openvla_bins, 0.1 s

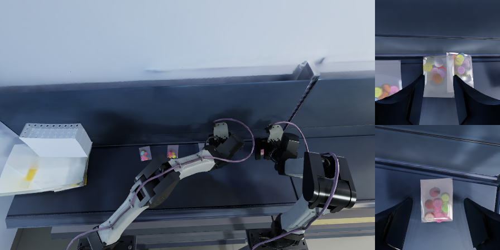R 350 106 1011, -17 -34 92, 98 -17 11, 81. L 158 96 1005, 11 -34 93, 98 -13 -16, 44. Camera 914, -1 -57 -82

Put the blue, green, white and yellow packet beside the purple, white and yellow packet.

128 128 128 128 128 128 238 128 128 128 127 128 127 100
